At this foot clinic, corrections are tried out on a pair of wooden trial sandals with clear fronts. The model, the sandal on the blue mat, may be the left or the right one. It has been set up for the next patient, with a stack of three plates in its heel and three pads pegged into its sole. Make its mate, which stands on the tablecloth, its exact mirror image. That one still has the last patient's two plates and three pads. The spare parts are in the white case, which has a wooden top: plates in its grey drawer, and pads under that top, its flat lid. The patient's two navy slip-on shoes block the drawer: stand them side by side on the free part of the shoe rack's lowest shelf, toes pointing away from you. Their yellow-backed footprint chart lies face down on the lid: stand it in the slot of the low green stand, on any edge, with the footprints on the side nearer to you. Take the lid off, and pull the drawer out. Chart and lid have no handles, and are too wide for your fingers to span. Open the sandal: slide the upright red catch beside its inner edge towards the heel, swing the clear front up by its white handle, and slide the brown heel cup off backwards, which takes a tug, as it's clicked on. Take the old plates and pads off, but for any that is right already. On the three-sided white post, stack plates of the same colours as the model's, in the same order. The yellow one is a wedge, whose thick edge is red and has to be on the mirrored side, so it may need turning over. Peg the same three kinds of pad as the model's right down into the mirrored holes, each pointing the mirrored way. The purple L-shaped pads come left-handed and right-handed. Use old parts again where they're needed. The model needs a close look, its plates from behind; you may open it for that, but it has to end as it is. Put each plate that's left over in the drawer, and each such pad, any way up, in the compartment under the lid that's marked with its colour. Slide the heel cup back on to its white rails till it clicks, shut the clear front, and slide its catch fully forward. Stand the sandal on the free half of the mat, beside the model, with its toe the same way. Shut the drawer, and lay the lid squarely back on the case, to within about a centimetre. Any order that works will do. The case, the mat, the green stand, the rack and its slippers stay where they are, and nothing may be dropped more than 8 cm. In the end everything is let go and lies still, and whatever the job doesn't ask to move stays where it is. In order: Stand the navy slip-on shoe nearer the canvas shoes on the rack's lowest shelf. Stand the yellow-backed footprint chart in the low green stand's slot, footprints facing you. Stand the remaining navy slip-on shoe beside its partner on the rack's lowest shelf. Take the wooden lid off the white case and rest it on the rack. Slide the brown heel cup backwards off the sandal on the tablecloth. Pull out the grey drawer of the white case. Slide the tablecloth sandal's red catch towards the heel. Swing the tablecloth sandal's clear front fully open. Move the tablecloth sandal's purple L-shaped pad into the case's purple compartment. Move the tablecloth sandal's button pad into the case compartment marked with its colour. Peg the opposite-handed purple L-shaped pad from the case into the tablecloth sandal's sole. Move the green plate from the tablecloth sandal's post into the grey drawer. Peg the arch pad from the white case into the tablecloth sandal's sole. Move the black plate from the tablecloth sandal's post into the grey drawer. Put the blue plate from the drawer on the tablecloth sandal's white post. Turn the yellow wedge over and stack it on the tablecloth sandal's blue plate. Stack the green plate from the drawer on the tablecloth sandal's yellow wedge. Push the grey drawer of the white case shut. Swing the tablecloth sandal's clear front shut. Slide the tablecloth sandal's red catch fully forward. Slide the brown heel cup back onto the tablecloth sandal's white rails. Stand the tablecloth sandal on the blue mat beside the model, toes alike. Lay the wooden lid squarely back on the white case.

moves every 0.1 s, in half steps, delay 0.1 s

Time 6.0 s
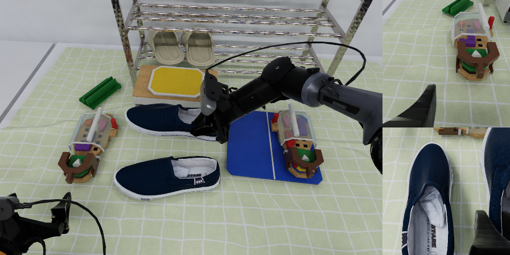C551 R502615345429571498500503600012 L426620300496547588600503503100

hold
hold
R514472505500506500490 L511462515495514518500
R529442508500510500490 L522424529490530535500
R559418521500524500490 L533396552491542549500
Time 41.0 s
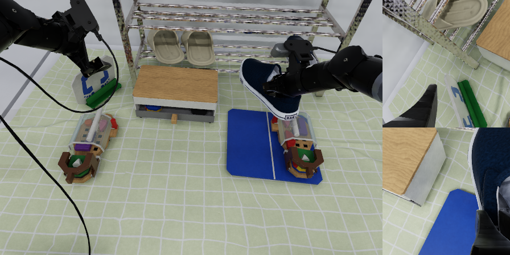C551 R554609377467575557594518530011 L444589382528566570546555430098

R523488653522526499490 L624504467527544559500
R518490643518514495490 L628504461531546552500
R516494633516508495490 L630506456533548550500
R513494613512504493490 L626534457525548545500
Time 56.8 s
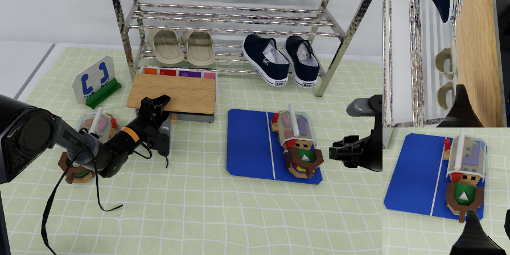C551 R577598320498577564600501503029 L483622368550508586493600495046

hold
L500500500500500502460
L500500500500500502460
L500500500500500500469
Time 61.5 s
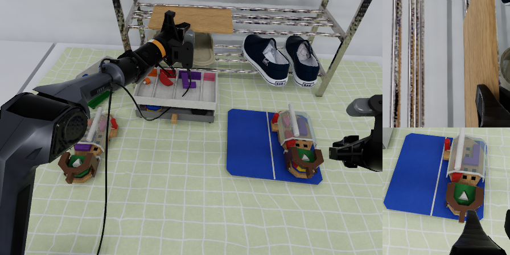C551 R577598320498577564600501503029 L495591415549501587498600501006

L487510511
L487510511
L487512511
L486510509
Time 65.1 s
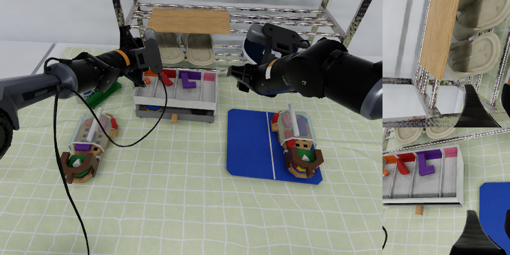C551 R530592360480573565596528498029 L466597393524538589521588457030

R344526535502502526500 L402534403455452455500
R343530527502502526500 L408538397457450454500
R344534513501500524500 L417542387459450454500
R344536503501498524500 L421546380459448456500
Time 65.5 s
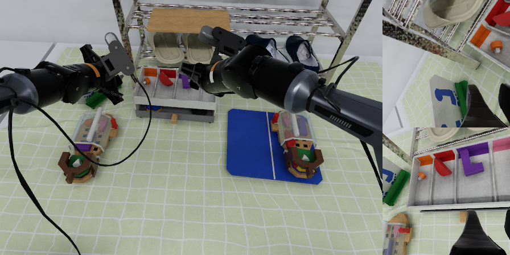C551 R504598365471570565591540497029 L449603375510557582553566447025

R345540491499498524500 L431548374462448458500
R347542483498498526500 L436552369462448460500
R350548471497498524500 L448554367462446458500
R354550462497496524500 L454556364464444458500
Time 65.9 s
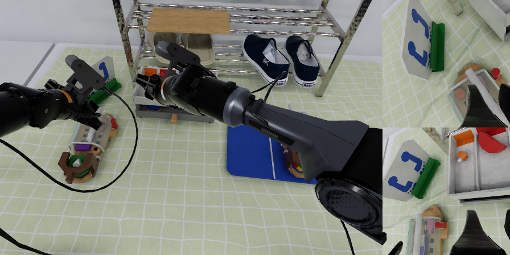C551 R479606363462567564586551497029 L437611353501574568579541454025

R357554452497496524500 L464558360464444460500
R359554446495496524500 L472560357466444462500
R364556436493494524500 L482560359466444462500
R370558427493494524500 L488560360466444464500
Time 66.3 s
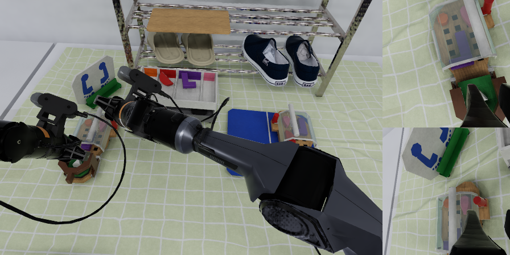C551 R455617355453563562579561497029 L431620329498586550596516476025

R415538451497496516500 L497540410479462475500
R459516476499498510500 L502518458491480486500
R488498497 L502500494500492494500
R498490508 L502494506502496496500
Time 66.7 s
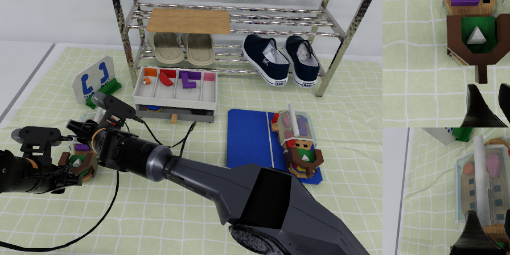C551 R441624346447562558574567497029 L430627314500592539600503494025

R499490510 L502496506
R500490508 L502496506
R500494508 L502496506
R502498506 L500496506
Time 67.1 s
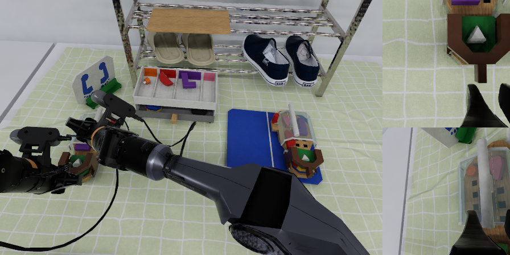C551 R441623346446560559573568498029 L430627314501592538600501495025

L500496506
L500496506
L500498504
hold
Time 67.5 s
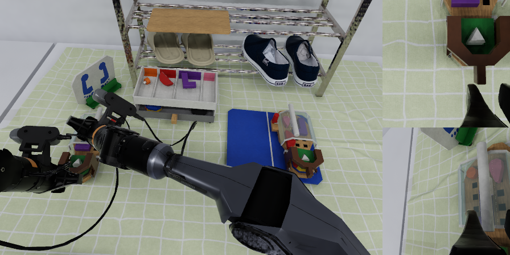C551 R441623347446560559573568498029 L430626314501592539600501495025

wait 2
R491518513502502498500 L501518512
R484534529 L501536522504500500500
R482542535 L501544524
R488546535500502494500 L501546518
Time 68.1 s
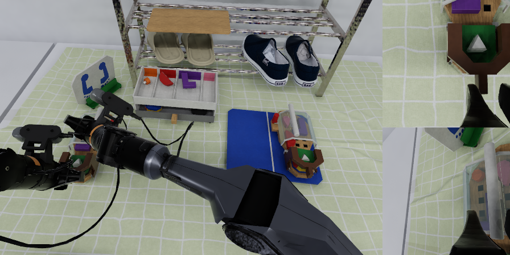C551 R438624350445558560572569499029 L430629317501591541600501496025

R495532520498502494500 L500532508
R500520508 L500518500
R502512500 L500508496
R504508498 L500506498
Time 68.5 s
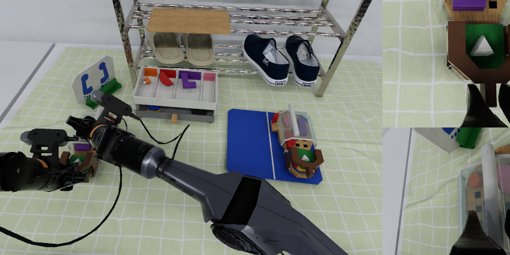C551 R437629353446559560573569499029 L430633318501591540600500496025

R504508498 L500506498
R504508498 L500506498
R504508498 L500504498
R502506498
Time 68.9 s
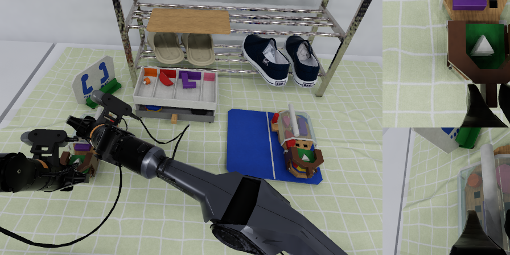C551 R437629353447559560573568498029 L430633318501591541600501496025

hold
hold
R500500500500500500470 L500502498500500500475
R500500500502500500470 L500502498500500500475
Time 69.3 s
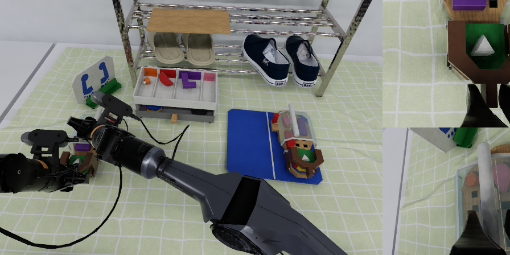C551 R438630353447560560574567498022 L430634318501591541600501496018

R500500500502500500485 L500500498500500500489
R500500500500500500487 L502500498498500500491
R500500500500500500487 L502500498498500500491
R500500500500500500487 L500500498500500500491
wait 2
L502500492
L501500486
L499502478
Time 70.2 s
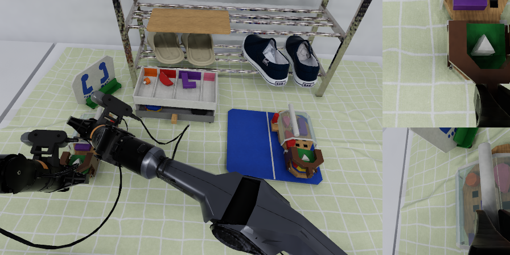C551 R437629353447560560574568498013 L430634318501591541600501496010

L498502474
L500502460
L499502450
L499502442
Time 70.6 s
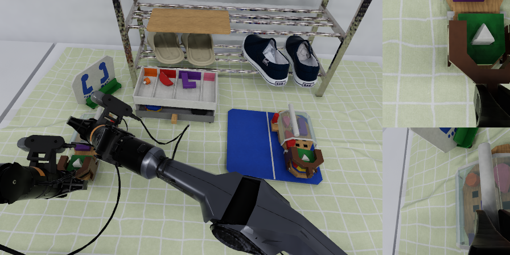C551 R437629353447560560574568498013 L430634314501591542600501496010

L499502440
L499502440
L499504442
L500502460
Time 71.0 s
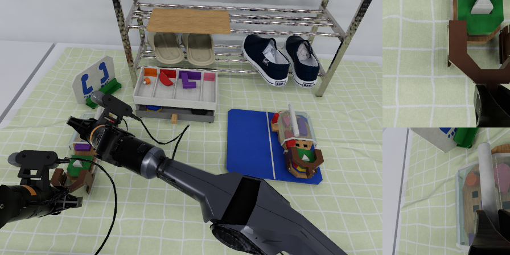C551 R437629353447560560574568498013 L430634305501591542600501496010

L499500480
L500496496
hold
hold
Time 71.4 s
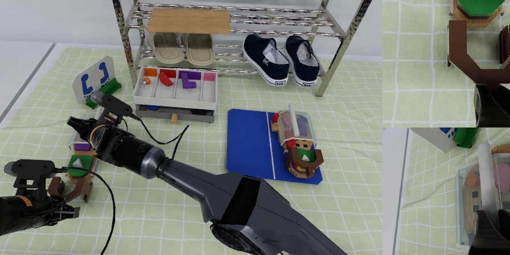C551 R437629353447560560574568498013 L430634301501591541600501496010

hold
hold
hold
hold
hold
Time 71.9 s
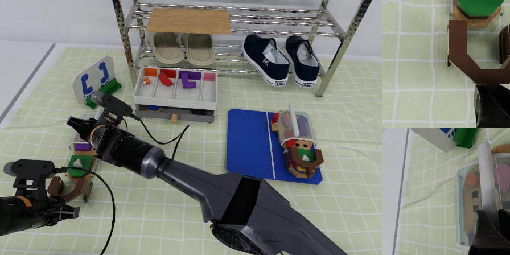C551 R437629353447560560574568498013 L430634301501591541600501496010

R500502500500500500514 L499500490
R500500500500500500513 L499500476498500500491
R500500500500500500510 L497510476
L497518480
L499514490
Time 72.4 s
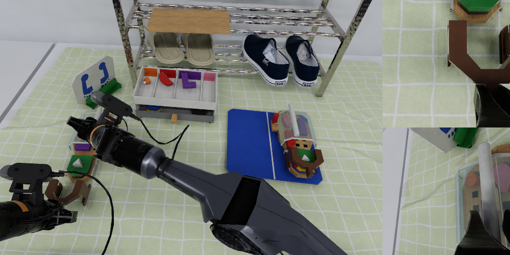C551 R437629353447560560574568498025 L429634299501591541600501495010

L502508496
hold
hold
R507490490
R517478479
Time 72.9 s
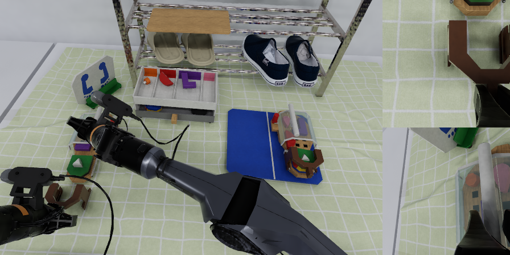C551 R438630353447560560574567498025 L429635298501591540600501495010

R527450474504500502500
R533424474506500504500
R542394492512502501500
R545372509516502501500
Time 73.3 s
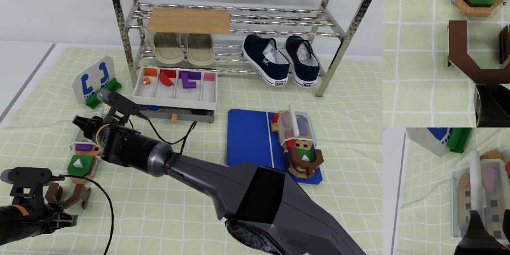C551 R444624351449561561575566497025 L429635298501591541600501495010

R574392534517506485506
R605424550514510467506
R636474562509512449500
R648504560503512440500
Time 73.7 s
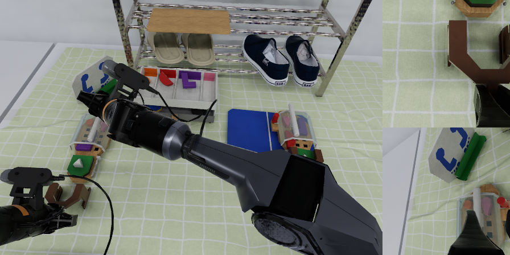C551 R455607355456559568580560501031 L429635298501591541600501496010

R645536548494510436500
R638554536488508435500
R614584523483504441500
R593608513477504447500
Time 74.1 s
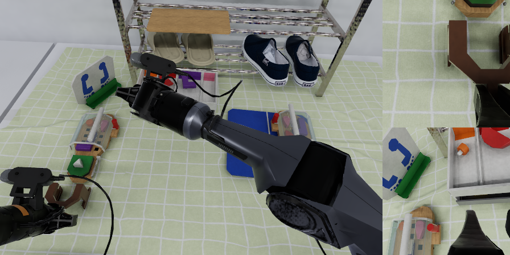C551 R477611364482571568596529495031 L429635298501591541600501496010

R564612504478502459500
R548608497480500467500
R528566496487500481500
R516532497493500488500
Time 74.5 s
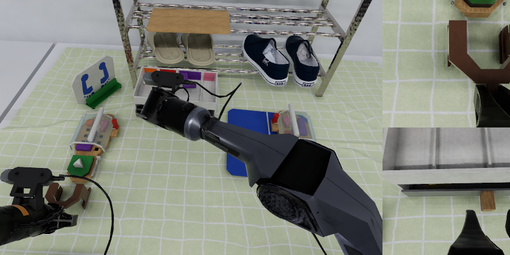C551 R487627365499579561600507493031 L429635298501591541600501496010

R510512497496502494500
R506504498
R504502500
hold
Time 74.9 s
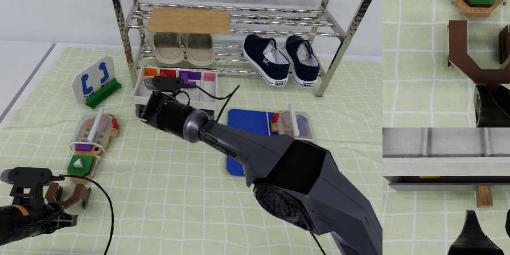C551 R489629365501580559600504493031 L429635298501591541600501496010

hold
hold
hold
hold
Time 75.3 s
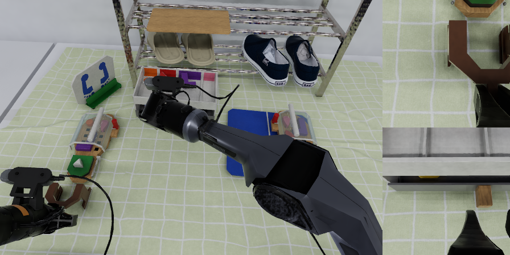C551 R489629365502581559600503492031 L429635298501591541600501496010

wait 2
R503514510 L500500500500500500515
R507530518 L500500500500500500515
R509540525 L500500500500500500511
R508544530
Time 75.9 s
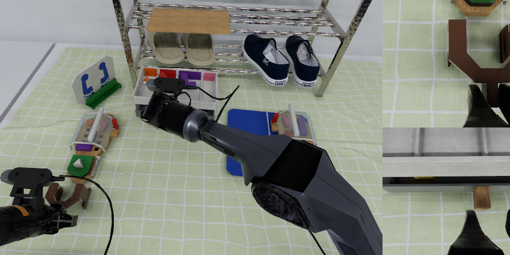C551 R490632366503581558600502491031 L429635298501591541600501496023

R502536530
R496526528
R493512520504496502500
R493502510
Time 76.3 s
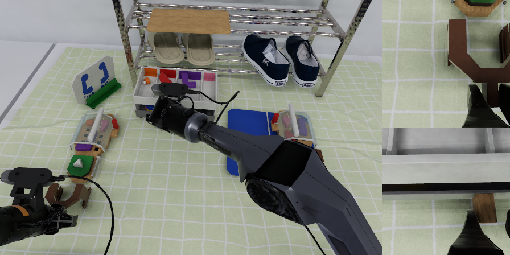C551 R492639370504582557600502491031 L429635298501591541600501496023

R492496506 L500470494
R490494505 L499442486502500500500
R490494505 L499408518512500499500
R492494504 L501386552520500499500
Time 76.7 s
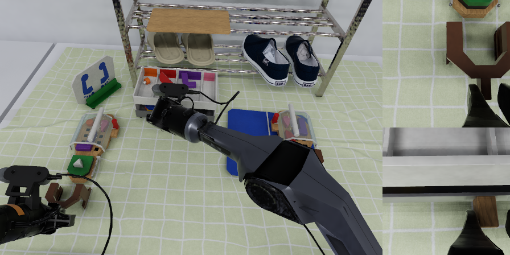C551 R492640371504582557600502491031 L430630297501591542600501495023

R492496504502496502469 L505376592522500499500
R496498502502498502468 L509376614518500497500
R500498502500500500483 L516406631500500498500
R502498500500500500484 L520436641486500499500
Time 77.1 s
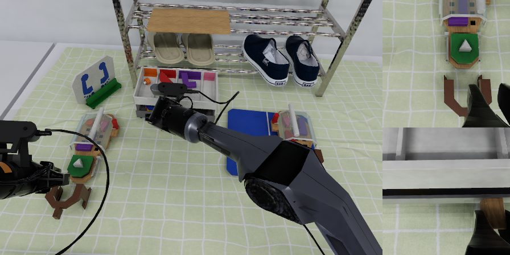C551 R491639371502581558600503492016 L431610313503585552600500495023

R502498502500500500484 L526480645476500499477
R502498502500500500484 L527510647472500502477
R502498500 L532540642472500502490
L534554638474500504500
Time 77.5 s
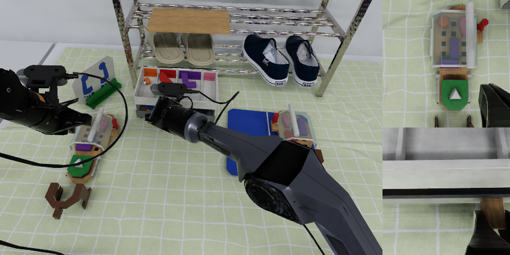C551 R491639371502581558600503492016 L436607338504591540600498495000

L538570630476500505500
L541580624478498505500
R499500476 L536576600482498505500
R497502450 L531568580484498505500
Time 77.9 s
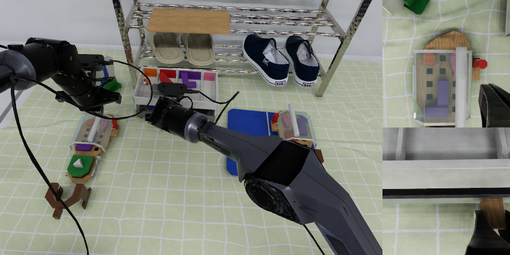C551 R491639371502581558600502493016 L443620361503596528600498495000

R496504430 L515540545490500505500
R493502418 L503516518
R493502416 L496498504
R493502416 L496494502
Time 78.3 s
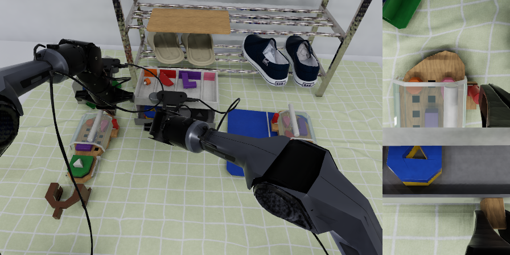C551 R491639362501581559600502494016 L447628368502598522600499496000

R493502420 L494494502
R492502424 L494496500
R492502438 L496496500
R493502450
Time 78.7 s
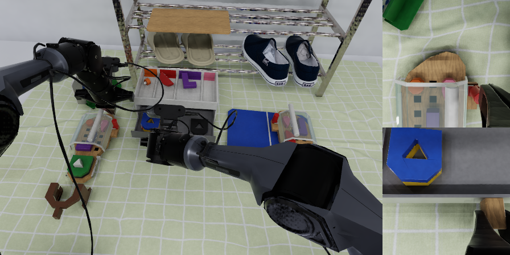C551 R490640351502581559600502494016 L446627369501598522600500496000

R496500466
R495500476
R495500484
R497500486
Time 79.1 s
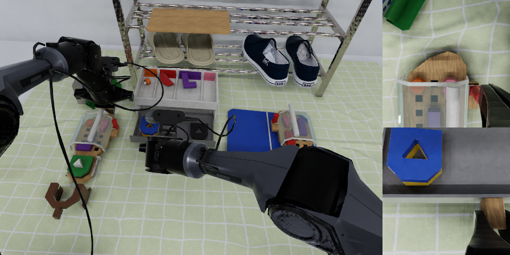C551 R490640348502581559600502494016 L446627369501598522600500496000

R495500484
R495500484
R497500486
R497500490
R500500496
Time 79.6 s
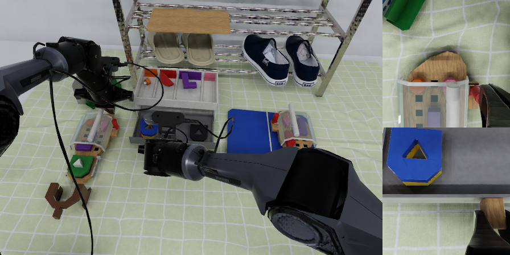C551 R489640347502581559600502493016 L446627369501598522600500496000

hold
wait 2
R500500500498502500517 L504520506
R500500500498502500516 L507540512500502500500
R500498500498500500512 L507552514
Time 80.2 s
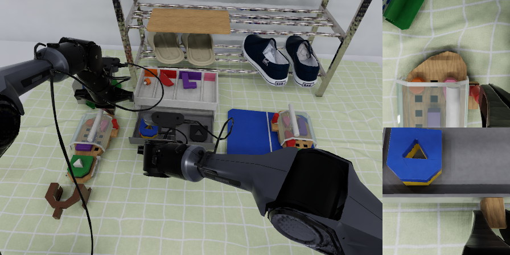C551 R489640346502581559600502493024 L446628369501598521600500496000

R500498504 L507554512
R500496506 L504536506
R500496506 L502520504
R500498504 L502508494
